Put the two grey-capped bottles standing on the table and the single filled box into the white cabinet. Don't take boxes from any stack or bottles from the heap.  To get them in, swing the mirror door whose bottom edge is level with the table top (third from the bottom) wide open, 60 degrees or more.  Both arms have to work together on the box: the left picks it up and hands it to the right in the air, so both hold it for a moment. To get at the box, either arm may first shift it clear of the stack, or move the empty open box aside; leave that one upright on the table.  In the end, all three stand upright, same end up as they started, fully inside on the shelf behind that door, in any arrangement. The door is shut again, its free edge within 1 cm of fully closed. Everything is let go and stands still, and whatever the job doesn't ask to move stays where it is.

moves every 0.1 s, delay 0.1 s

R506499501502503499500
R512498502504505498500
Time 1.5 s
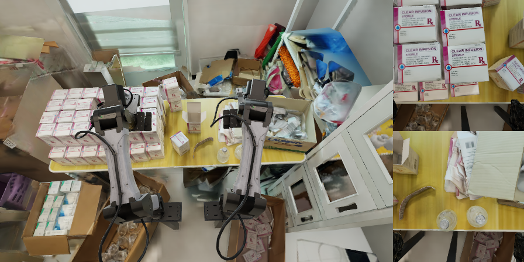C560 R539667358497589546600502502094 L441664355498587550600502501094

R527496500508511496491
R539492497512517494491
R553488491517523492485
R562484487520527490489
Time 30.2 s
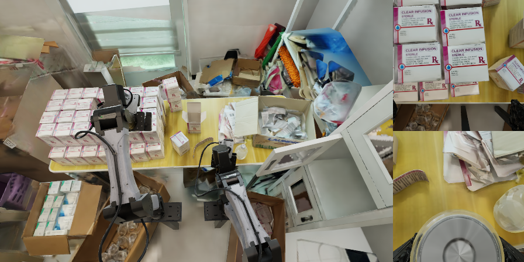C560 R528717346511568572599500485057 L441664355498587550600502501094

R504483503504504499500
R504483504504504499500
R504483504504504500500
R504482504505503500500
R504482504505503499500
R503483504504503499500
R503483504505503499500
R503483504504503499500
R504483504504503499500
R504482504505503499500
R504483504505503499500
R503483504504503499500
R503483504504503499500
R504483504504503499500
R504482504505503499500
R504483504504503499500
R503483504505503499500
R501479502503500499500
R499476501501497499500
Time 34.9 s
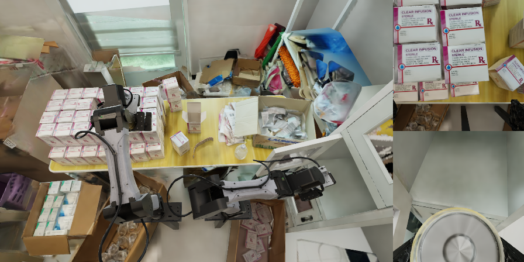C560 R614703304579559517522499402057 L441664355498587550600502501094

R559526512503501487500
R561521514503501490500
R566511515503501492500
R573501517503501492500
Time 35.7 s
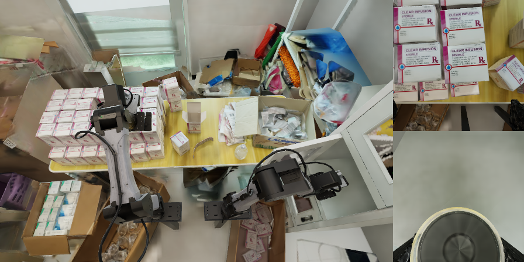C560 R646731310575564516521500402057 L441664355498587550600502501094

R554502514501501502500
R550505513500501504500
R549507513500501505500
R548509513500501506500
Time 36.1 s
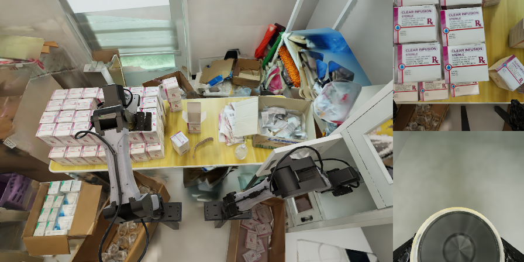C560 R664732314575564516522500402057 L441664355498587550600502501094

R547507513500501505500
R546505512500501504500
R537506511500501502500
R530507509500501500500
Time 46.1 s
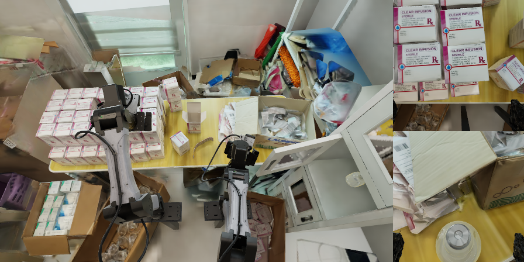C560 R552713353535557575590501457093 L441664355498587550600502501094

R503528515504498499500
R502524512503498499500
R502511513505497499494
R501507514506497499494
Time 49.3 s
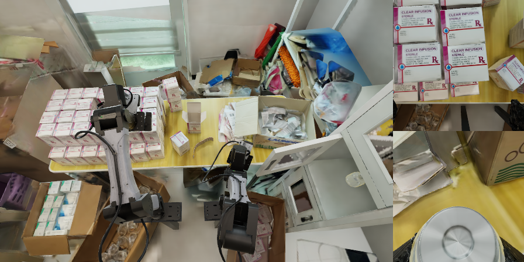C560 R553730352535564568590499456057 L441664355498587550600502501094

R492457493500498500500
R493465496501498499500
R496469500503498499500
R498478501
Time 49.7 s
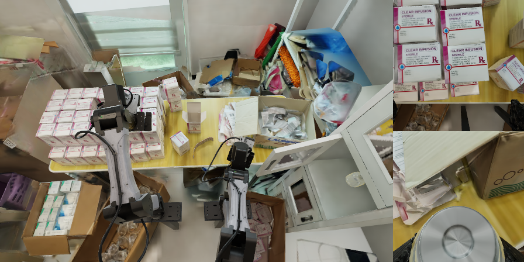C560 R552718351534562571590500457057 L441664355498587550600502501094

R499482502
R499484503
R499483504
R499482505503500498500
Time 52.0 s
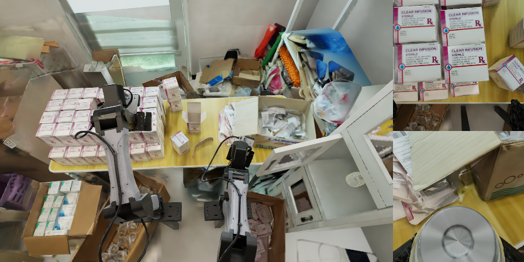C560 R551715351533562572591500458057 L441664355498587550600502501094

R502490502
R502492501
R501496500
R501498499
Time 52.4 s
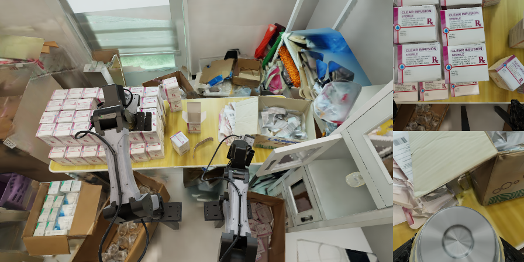C560 R551713352534560572591500458057 L441664355498587550600502501094

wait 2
R498498495497499501500
R496497490494498502500
R493481487493497502500
R489468486492495503500
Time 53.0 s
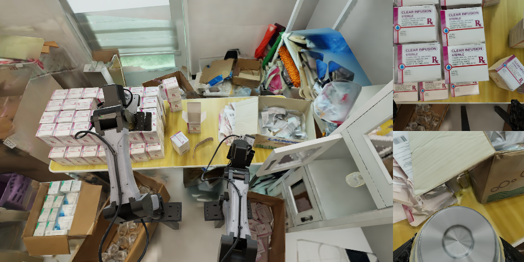C560 R551711350534562571591499458057 L441664355498587550600502501094

R486449486493493503500
R483439486493491503500
R481434486493489503500
R480437487492488504500
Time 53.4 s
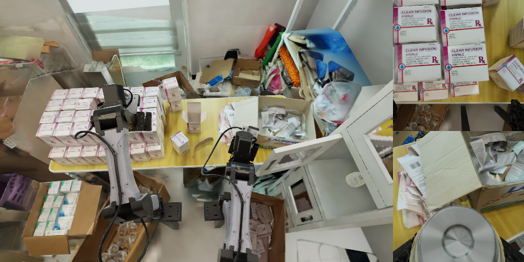C560 R549688348533560573592499460057 L441664355498587550600502501094

R490441487492491504500
R501445486491494505500
R523454476493506504500
R539461469496515503500
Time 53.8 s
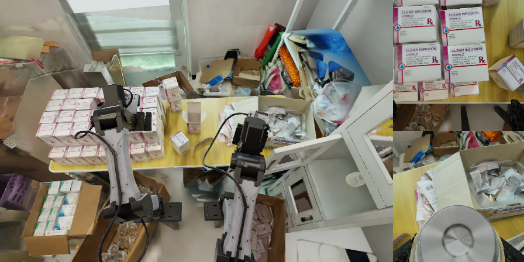C560 R551659345532558575592500461057 L441664355498587550600502501094

R546480461496522503500
R548489458498526503500
R548498459500526503500
R550501460501527501500
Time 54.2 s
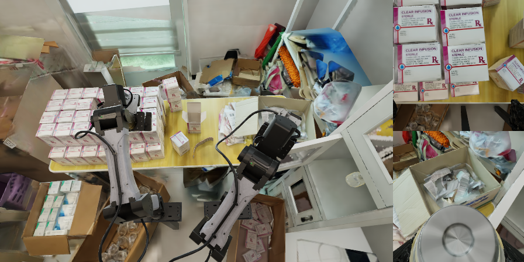C560 R570648331556557560574498433057 L441664355498587550600502501094

R553509460502526500500
R557515461503526498500
R560530462504524496500
R560540464504522494500
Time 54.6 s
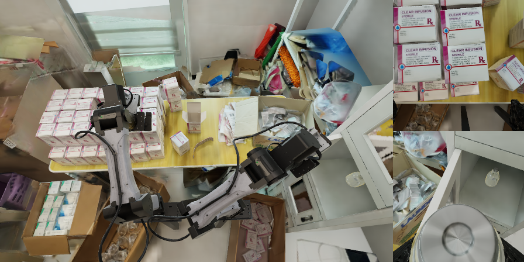C560 R587650313575557534543498410057 L441664355498587550600502501094

R558548470504518492500
R555545473505515488500
R553544480505511485500
R552545484504508484500
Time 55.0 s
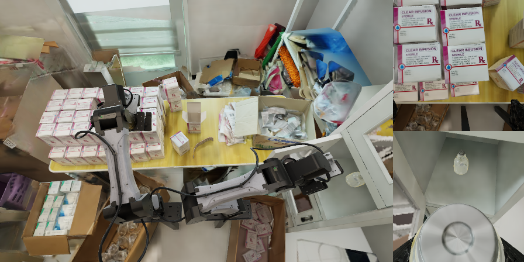C560 R602672302579559516521498402057 L441664355498587550600502501094

R550547490504505483500
R550550493504504483500
R550556494504503485500
R549557495504503486500
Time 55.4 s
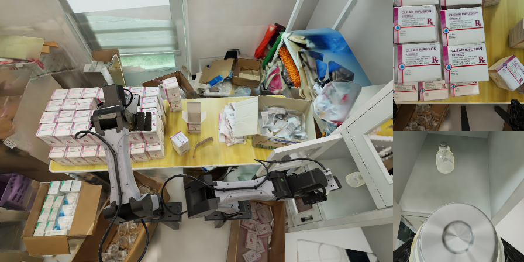C560 R614695297583555510513498401057 L441664355498587550600502501094

R551551497503502490500
R552545499503501493500
R558533501503501495500
R561525502503501497500
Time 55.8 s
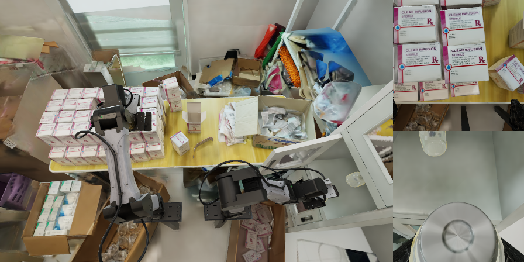C560 R626721297580560507511497401057 L441664355498587550600502501094

R568512504503500495500
R569508504503500495500
R561512503503500497500
R553518502503500500500
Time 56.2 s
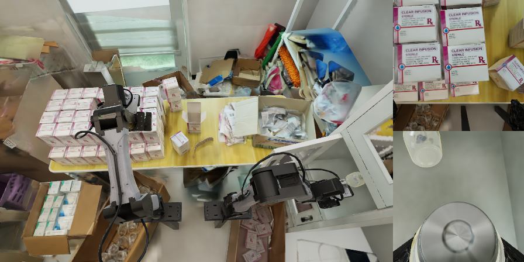C560 R647728299579561507511498401057 L441664355498587550600502501094

R547519501503500500500
R544520500503500501500
R533522500503500501500
R523525499503500501500
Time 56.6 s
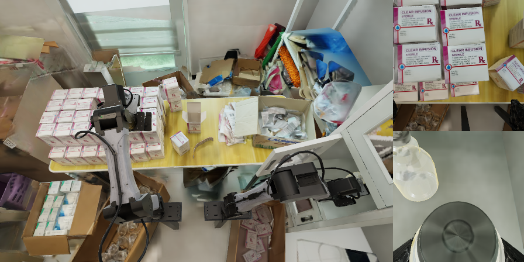C560 R664730301581558507510498401057 L441664355498587550600502501094

R509530498503500502500
R503532498503500502500
R500530498
R500526498503500500500
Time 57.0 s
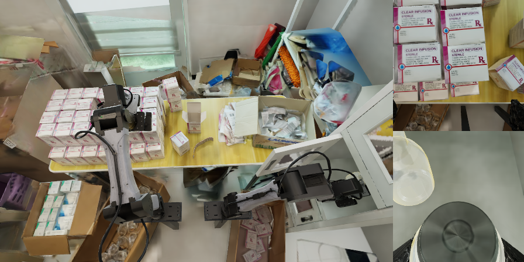C560 R667737301579560507510498401057 L441664355498587550600502501094

R501518498
R500514498
R499512498
R499512498
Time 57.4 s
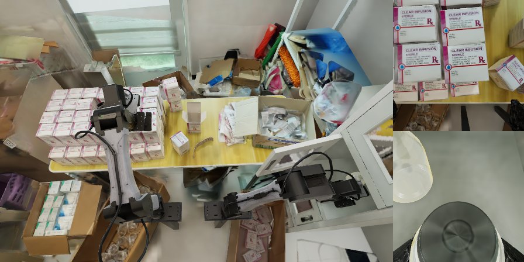C560 R668739301580560507510498401057 L441664355498587550600502501094

R499513498
R499513498
R499513498
R499513498
R498513498
R497512498
R495512499501499503500
R494512500501498503500
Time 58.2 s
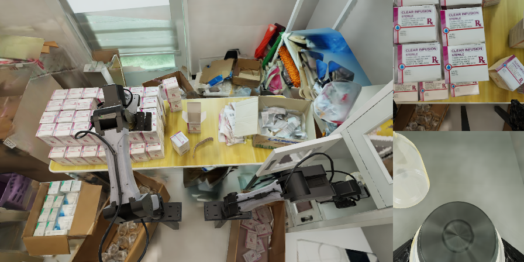C560 R669739300581558507509499400057 L441664355498587550600502501094

R494512501501498503500
R494512501501498503500
R494512501501498503500
R494512501501498503500
R494512501501498503500
R494512501501499503500
R493512501500499504500
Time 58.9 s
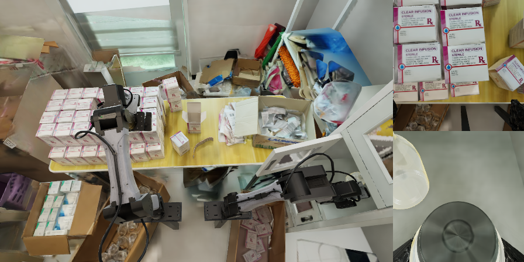C560 R669739300582557507509500400057 L441664355498587550600502501094

R493512501500499504500
R493512501500499504500
R493512501500499504500
R493512501500499504500
R492512501500499504500
R492512501500499504500
R492512501500499504520
R492512501500499504520
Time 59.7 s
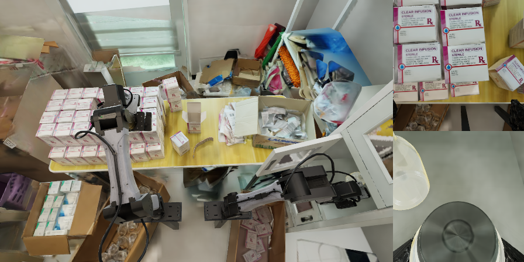C560 R669739300582557508510500400060 L441664355498587550600502501094

R493512501500500504513
R495508500499500503500
R496505500
R496504500
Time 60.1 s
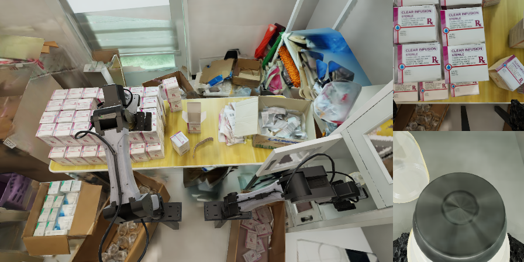C560 R668741300581558508510500400076 L441664355498587550600502501094

R492501500 L502501500499494499500
R487497500500500501500 L504503499497489498500
R471491499 L516506501495482496500
R459480498 L528509502493478495500
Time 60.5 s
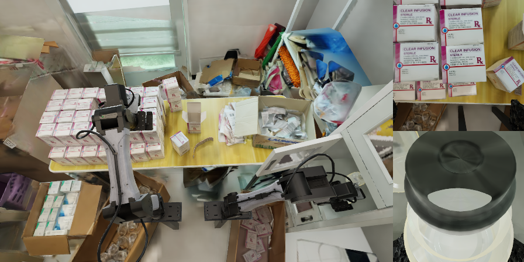C560 R665745300579561508510500400076 L442664356498587549600500505094

R448465497500500497500 L547512506491476493500
R441461497500500498500 L557512509490473492500
R435457497500499499500 L560519512490474491500
R429457498500499502500 L557527514490475490500
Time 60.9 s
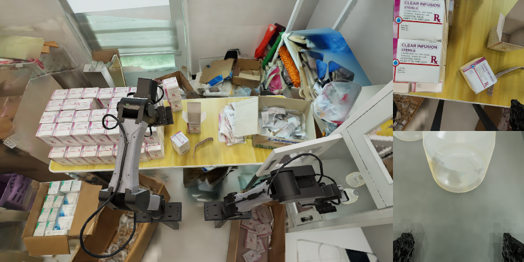C560 R645742298576565508510500400076 L462668360500591542598493517094

R428453500500498505500 L541538512490478491500
R427454502499497508500 L532543514493481492500
R433449506499496509500 L518551514494484493500
R436449508499495510500 L512557514494486493500
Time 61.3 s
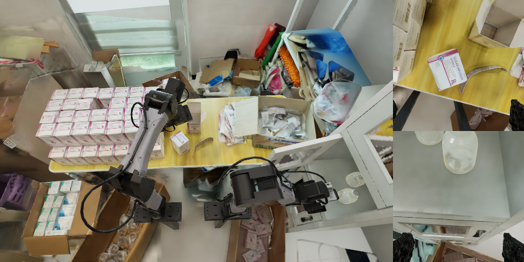C560 R626723296578562508510501401076 L476679363501595531593488534094

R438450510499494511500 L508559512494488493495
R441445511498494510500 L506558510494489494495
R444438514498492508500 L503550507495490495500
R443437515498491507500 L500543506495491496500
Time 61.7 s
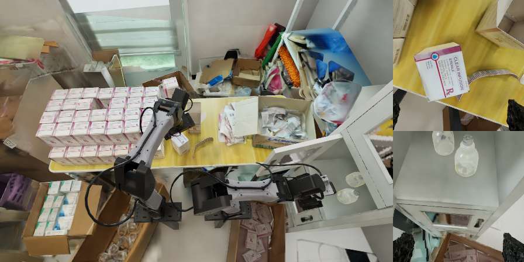C560 R612702298578561512514502401076 L478698364502597523589488545090

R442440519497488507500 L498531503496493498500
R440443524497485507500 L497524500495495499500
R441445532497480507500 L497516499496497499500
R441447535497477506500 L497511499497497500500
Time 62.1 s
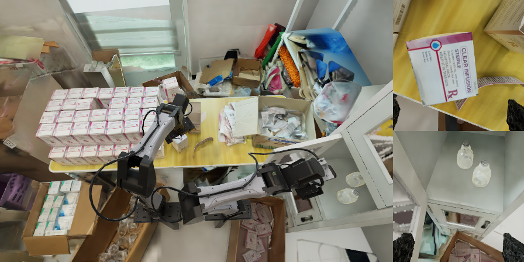C560 R600677305577560522526502403076 L477706365502598520586488550090

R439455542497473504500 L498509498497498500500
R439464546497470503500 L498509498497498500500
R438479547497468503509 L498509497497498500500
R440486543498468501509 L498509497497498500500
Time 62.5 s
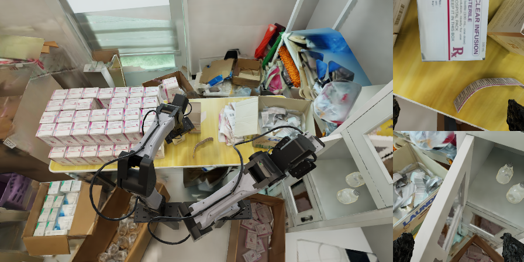C560 R584659322568557546555501417078 L477707365503598520586487550090

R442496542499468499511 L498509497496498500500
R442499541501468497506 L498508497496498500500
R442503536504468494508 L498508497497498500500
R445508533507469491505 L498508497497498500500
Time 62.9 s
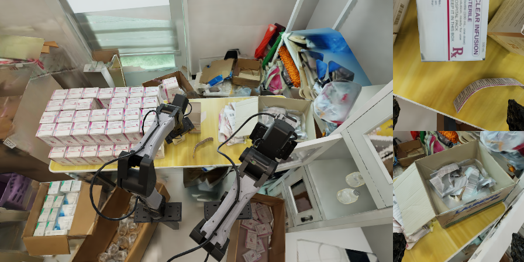C560 R565658339544558568583501445090 L477707365503598520586487550090

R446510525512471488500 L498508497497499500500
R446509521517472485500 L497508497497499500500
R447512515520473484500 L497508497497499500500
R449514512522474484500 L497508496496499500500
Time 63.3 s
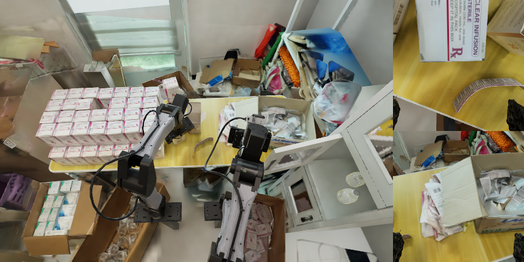C560 R545668348520551584598499478093 L477707365503598520585487550090

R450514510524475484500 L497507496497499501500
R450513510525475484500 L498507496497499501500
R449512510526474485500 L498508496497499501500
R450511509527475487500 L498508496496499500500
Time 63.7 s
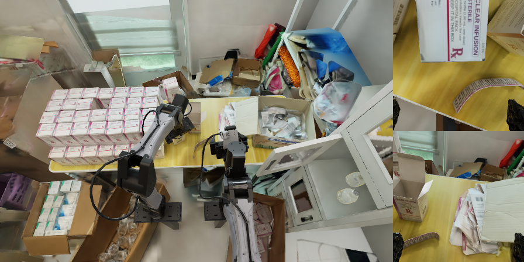C560 R525682351493536593599488512093 L477707365503598520585487550090

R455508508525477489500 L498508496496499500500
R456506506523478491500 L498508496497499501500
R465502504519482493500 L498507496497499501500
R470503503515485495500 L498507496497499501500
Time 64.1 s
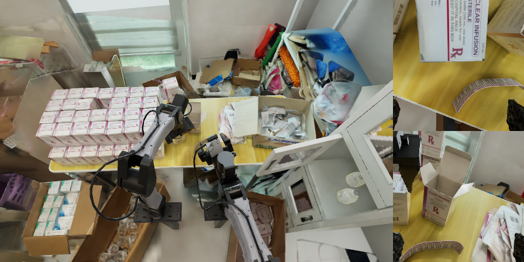C560 R511695352472524593591475533093 L477707365503598520585487550090

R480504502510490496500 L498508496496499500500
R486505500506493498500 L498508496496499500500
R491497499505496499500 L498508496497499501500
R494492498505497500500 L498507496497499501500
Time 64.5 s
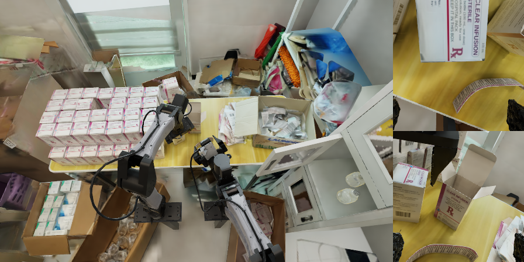C560 R505701353465523591586470541093 L477707365503598520585487550090

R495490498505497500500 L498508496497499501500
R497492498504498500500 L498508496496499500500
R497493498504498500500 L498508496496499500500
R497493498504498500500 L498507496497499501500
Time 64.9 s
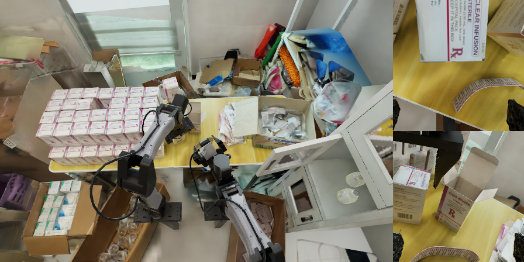C560 R505701353464521591586470542093 L477707365503598520585487550090

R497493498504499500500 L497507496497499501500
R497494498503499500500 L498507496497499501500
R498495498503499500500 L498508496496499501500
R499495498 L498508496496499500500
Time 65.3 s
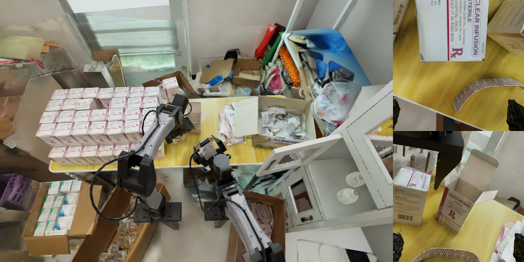C560 R504700353463521591586470542093 L477707365503598520585487550090

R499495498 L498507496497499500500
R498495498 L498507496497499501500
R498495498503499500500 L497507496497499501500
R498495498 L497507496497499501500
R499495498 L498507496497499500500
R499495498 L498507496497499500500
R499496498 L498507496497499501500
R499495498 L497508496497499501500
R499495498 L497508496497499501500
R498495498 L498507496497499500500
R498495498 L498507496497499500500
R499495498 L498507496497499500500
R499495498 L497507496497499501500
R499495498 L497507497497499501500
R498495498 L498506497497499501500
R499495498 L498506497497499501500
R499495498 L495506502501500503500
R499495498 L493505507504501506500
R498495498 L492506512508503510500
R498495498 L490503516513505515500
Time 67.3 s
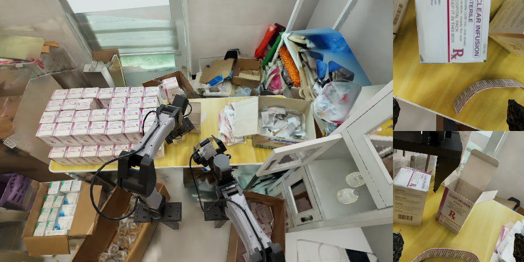C560 R504700353463521591586470542093 L477708366502598521585487550090

R499495498 L489503516515506517500
R499495498 L491500516516508518500
R499495498 L491496516518508517500
R499495498 L491492518519508516500
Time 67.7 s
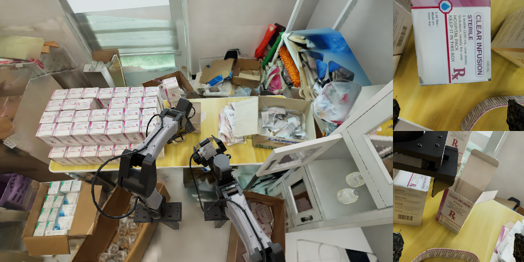C560 R504700353463521591586470542093 L475712369491595530589494545090

R499495498 L492492517519508515500
R499496498 L494493518518508515500
R499497499 L494498516514507512500
R499497499 L495502516512506510500
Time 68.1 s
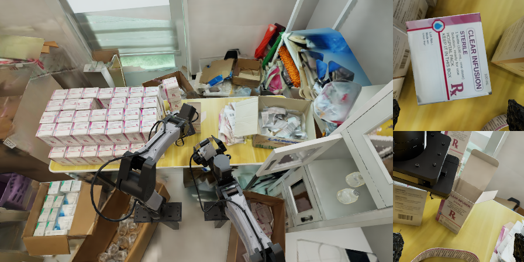C560 R504700353463520591586469542093 L474714371483589542593501536090

R499497500 L493507517508503507500
R499497500 L493512517505501505500
R499498500 L491517518502500505500
R499498500 L489524516500499506500
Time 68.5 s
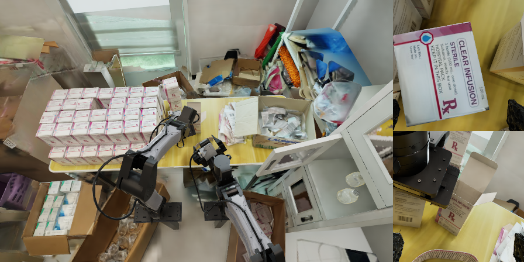C560 R504699353463519591586469541093 L474717375482586547595502532090

R499498499 L487522511499498506500
L487517507499498506500
L490509506500499505500
L491505505501499505500
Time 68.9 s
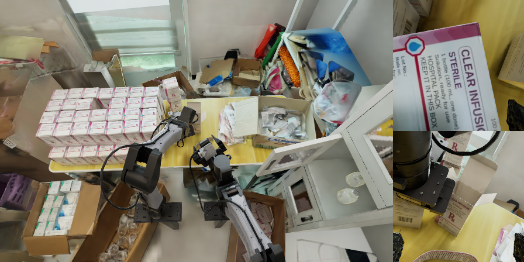C560 R504699353463519591586469542093 L473723377480587545594505533090

L492504503501499504460
L492503503501499504460
L492503502500499504460
L493503502500500504460
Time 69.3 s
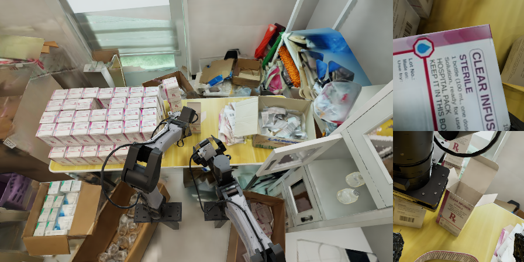C560 R504699353462519591585469542093 L472723378480587545594505534060

L493503502500500504460
L493503502500500504460
L493499499499500504490
L493496496498501504490
L496490494499502502490
L498484491500504501490
L503485485502506499490
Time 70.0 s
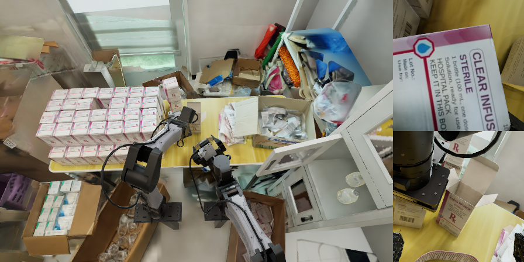C560 R504699353462519591585469542093 L472723378480587545594505533059

L508485480504508496490
L510491481504507496490
L511494488505506496490
L512498496505505496490
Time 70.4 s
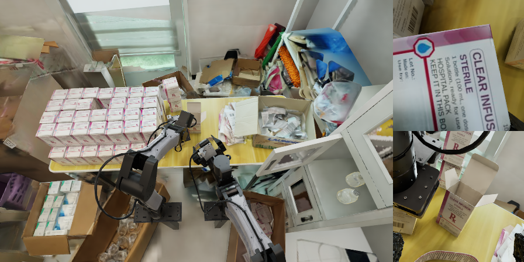C560 R504699353462519591585469542093 L472723371482588545596505529059

L509501499506504497490
L509503498504503497490
L508506496502503498490
L508506497501503499490
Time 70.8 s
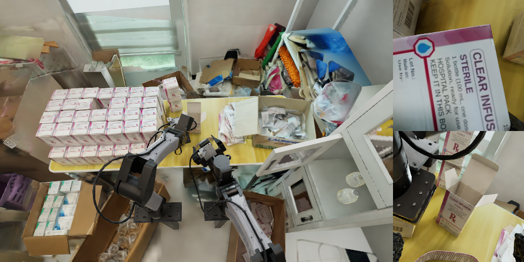C560 R504699353462519591585469542093 L472723370484586548596503528059

L508506497500503499490
L508506497500503499527
L508506497500503499527
L508506497500503499523
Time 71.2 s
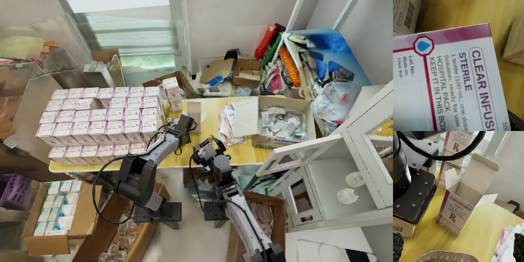C560 R504699353462519591585469542093 L473724369484586548596502527073

L507503499
L506502500
L506502499
L505505493494503498500
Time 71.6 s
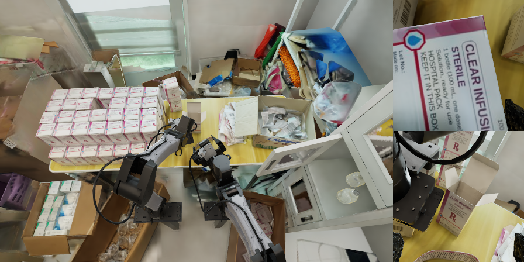C560 R504699353462519591585469542093 L473724369485586549596502527085

L504508488489503497500
L503507486482502496500
L502504486476501496500
L501496491475499495500
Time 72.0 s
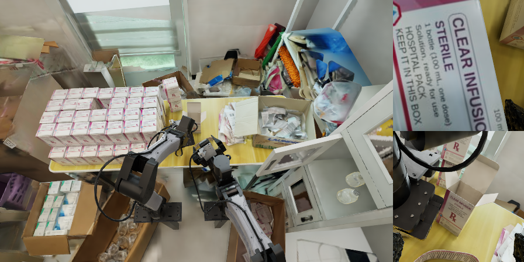C560 R504699353462519591585469542093 L475727367489591541597501524085

L499494491474498495500
L498495489474498495500
L499495490474499495500
L499495493478499496500
